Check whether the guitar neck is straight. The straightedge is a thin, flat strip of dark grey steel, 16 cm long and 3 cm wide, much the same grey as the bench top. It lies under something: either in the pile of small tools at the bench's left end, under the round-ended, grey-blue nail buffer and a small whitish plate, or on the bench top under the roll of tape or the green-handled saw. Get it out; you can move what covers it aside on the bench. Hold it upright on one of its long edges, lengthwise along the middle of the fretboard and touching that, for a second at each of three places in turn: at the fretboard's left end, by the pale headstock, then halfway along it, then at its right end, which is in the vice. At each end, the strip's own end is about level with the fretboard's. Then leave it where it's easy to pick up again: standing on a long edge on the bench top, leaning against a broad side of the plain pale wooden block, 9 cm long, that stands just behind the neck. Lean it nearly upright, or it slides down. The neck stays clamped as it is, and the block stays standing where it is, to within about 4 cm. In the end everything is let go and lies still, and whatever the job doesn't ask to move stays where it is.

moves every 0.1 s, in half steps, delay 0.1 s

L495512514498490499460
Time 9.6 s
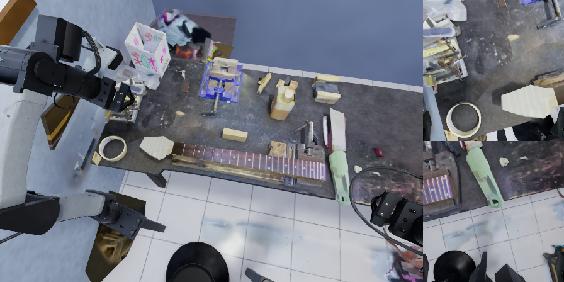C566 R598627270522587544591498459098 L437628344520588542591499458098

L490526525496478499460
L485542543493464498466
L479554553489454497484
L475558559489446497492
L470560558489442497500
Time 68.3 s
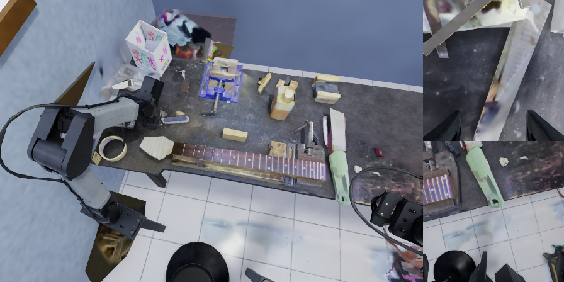C566 R598627270522587544591498459098 L442697373487586550517453586050

L504516505
L503514503
L502526499
L503524495
L502522493495502497500
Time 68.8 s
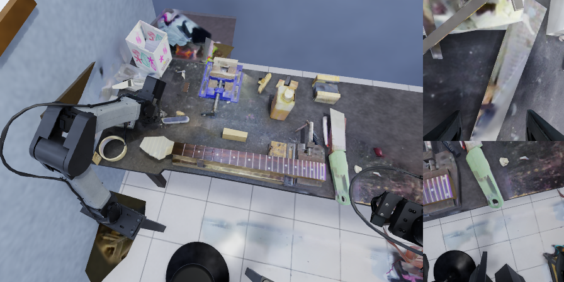C566 R598627270522587544591498459098 L442697374485585551517451586050

L504520493493504496500
L504518491493504496500
L504516493493504496500
L504512493495504495500
L506510492495504495500
L506508492495504495500
L504508493495504495500
L504508493495504495500
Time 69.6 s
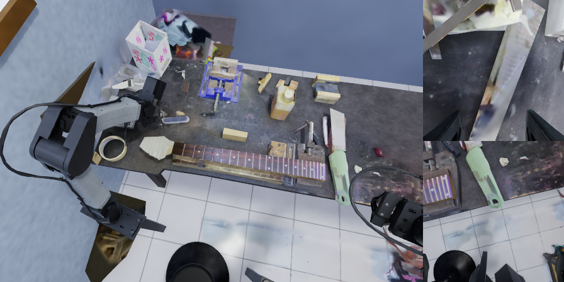C566 R598627270522587544591498459098 L442696374485584552517451585050

L506508492495504495500
L506508492495504495500
L506508492495504495500
L506508492495504495500
L506508492495504495500
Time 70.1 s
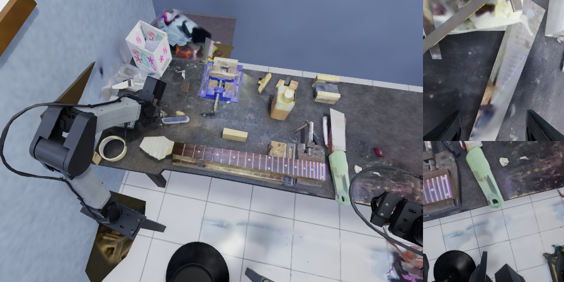C566 R598627270522587544591498459098 L442696374484584552517451585050

L506510492495504495500
L506508492495504495500
L506508492495504495500
L506508492495506495500
L506508492495506495500
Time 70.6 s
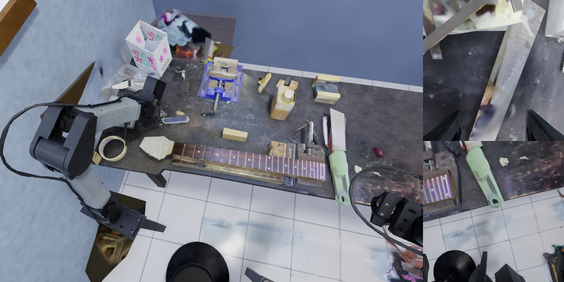C566 R598627270522587544591498459098 L442696374484584552517451585050

L506508492495506495500
L506508492495504495500
L506510492495504495500
L506508492495506495500
L506510492495506495500
